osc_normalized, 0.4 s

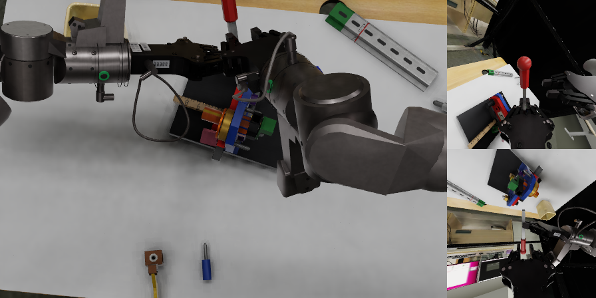R 452 -1 290, 58 34 -74, -38 92 12, 24. L 450 13 219, 19 -94 -28, -58 -34 74, 8. Camera 149 -7 1087, 20 2 -98, 10 -99 0

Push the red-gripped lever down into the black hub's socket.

[0.016, 0.010, -0.027, -0.022, -0.013, 0.012, 0.30, 0.000, 0.000, 0.000, 0.000, 0.000, 0.000, 1.00]
